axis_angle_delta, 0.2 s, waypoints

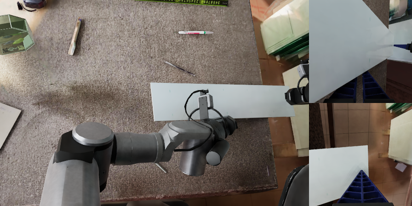R 390 -483 1, 20 -13 -97, 5 -99 15, 0. L 305 -206 16, 42 -60 -69, 6 -73 68, 13. Camera 141 185 841, 25 -18 -95, -2 -98 18

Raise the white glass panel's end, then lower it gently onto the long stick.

right position: -0.7 0.3 -0.6; rotation: 0.31 0.95 0.04 1.3
left position: -0.4 0.2 -0.1; rotation: 0.70 0.45 0.56 0.5; gripper: 2.0
